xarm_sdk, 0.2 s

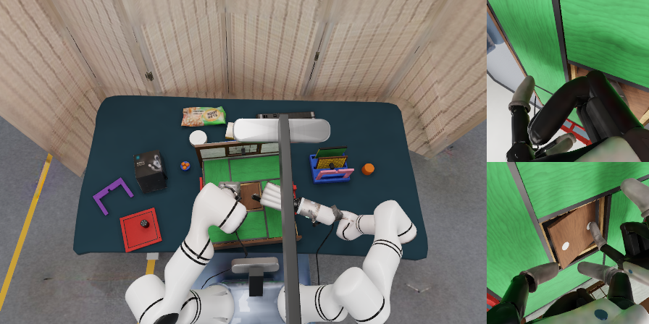R 355 -47 130, 42 38 -82, 8 89 46, 22, tips 14 95 117, 4 119 150, -8 77 94, -25 82 77, -43 75 77. L 330 41 93, -46 -51 -73, 85 -3 -52, 86, tips 27 77 136, 42 151 144, 34 76 79, 51 74 70, 61 80 51. Camera 15 45 1238, 40 -2 -92, -3 -100 1
right.set_servo_cartesian([355.1, -46.9, 130.1, 151.0, 20.2, 163.9])
right.set_gripper_position(182)
right.move_thumb(13.9, 95.5, 117.0)
right.move_index(4.4, 119.0, 149.7)
right.move_middle(-8.0, 77.4, 94.1)
right.move_ring(-24.7, 81.5, 77.5)
right.move_little(-43.2, 75.5, 77.2)
left.set_servo_cartesian([329.6, 41.4, 93.1, -144.2, 26.5, 106.0])
left.set_gripper_position(732)
left.move_thumb(26.9, 76.8, 136.5)
left.move_index(42.2, 150.8, 144.2)
left.move_middle(34.4, 75.6, 78.9)
left.move_ring(51.0, 74.4, 69.8)
left.move_little(60.8, 80.4, 51.0)

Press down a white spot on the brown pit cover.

right.set_servo_cartesian([352.4, -31.3, 118.9, 148.4, 27.0, 169.2])
right.set_gripper_position(239)
right.move_thumb(14.0, 95.6, 116.6)
right.move_index(4.4, 118.4, 149.5)
right.move_little(-43.1, 75.5, 77.1)
left.set_servo_cartesian([329.7, 40.5, 82.1, -144.3, 26.8, 105.9])
left.set_gripper_position(782)
left.move_thumb(26.9, 77.1, 136.3)
left.move_index(42.3, 150.4, 144.2)
left.move_middle(34.3, 75.6, 78.8)
